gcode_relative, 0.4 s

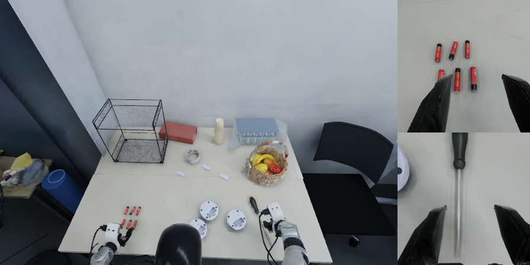R 258 -341 81, 53 12 -84, 26 -97 3, 49. L 222 291 84, 86 -15 -49, -17 -99 2, 49. Camera -83 -61 1000, 69 4 -72, 3 -100 -3

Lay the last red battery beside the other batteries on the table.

T1 G91 G1 X1.6 Y0.6 Z3.2 A0.6 B-1.7 C0.2 S49.2
T2 G91 G1 X-0.1 Y0.8 Z1.5 A-0.3 B-0.7 C0.4 S48.9
